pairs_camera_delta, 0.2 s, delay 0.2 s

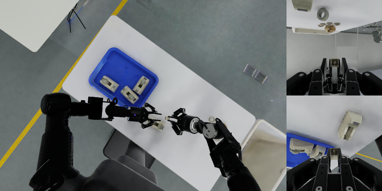R 145 124 818, -50 -4 87, -14 99 -4, 17. L 83 116 834, 95 15 29, 14 -99 4, 30. Camera 1003, 0 -3 -100

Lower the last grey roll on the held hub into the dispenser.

R: rotation rx=+0.0 ry=+0.0 rz=-0.1 grip=-6 | L: position x=+6 y=+0 z=-1 rotation rx=+0.1 ry=+0.2 rz=-0.2 grip=-1
